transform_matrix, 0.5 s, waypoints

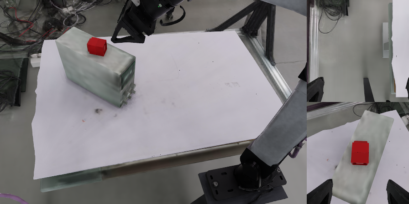R 348 -43 237, 22 64 -73, 94 -34 -1, 62. L 280 357 315, 46 0 -89, -1 -100 -1, 90. Camera -80 8 569, 53 -21 -82, -21 -97 11
right matrix: 0.260 0.940 0.222 0.348 0.687 -0.342 0.641 -0.043 0.679 -0.014 -0.734 0.237; gripper: 0.062
left matrix: 0.886 -0.013 0.464 0.280 -0.015 -1.000 0.000 0.357 0.464 -0.007 -0.886 0.315; gripper: 0.090

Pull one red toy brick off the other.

right matrix: 0.284 0.927 0.244 0.361 0.678 -0.374 0.632 -0.006 0.678 -0.014 -0.735 0.174
